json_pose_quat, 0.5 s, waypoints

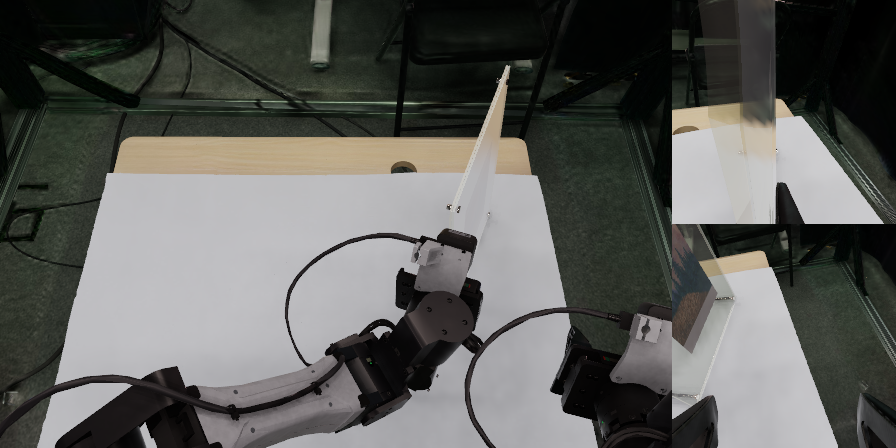R 191 -308 247, 82 -21 -54, -25 -97 -1, 69. L 330 -167 196, 88 -41 -22, -39 -91 15, 5. Camera -4 -15 849, 50 1 -86, 0 -100 -1
{"right": {"position": [0.191, -0.308, 0.247], "rotation": [0.057, 0.870, -0.112, 0.476], "gripper": 0.069}, "left": {"position": [0.330, -0.167, 0.196], "rotation": [0.183, 0.773, -0.110, 0.597], "gripper": 0.005}}

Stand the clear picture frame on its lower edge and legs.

{"right": {"position": [0.192, -0.308, 0.247], "rotation": [0.057, 0.871, -0.111, 0.476]}, "left": {"position": [0.328, -0.166, 0.210], "rotation": [0.181, 0.776, -0.111, 0.594], "gripper": 0.000}}
